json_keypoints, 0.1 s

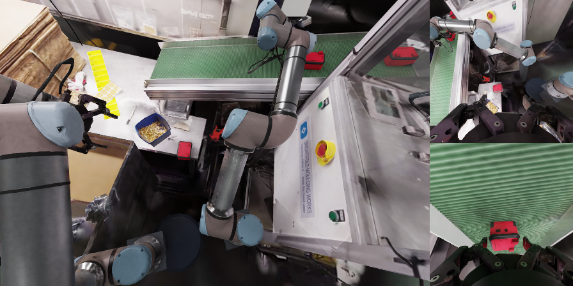R 681 -669 444, -33 -80 -51, 89 -44 11, 88. L 380 188 484, -2 -56 -83, -87 42 -27, 88. Camera 80 2 980, 38 -21 -90, -24 -96 12
{"right": {"points": [720.0, -573.2, 504.7, 632.6, -645.6, 438.3, 728.8, -692.4, 450.0]}, "left": {"points": [382.1, 255.0, 583.9, 333.5, 210.7, 470.0, 426.6, 165.1, 498.8]}}

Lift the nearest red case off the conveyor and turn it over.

{"right": {"points": [715.6, -581.7, 499.8, 627.9, -653.8, 433.4, 724.0, -700.9, 444.9]}, "left": {"points": [384.8, 253.2, 583.9, 331.0, 191.3, 481.1, 431.4, 159.9, 503.7]}}
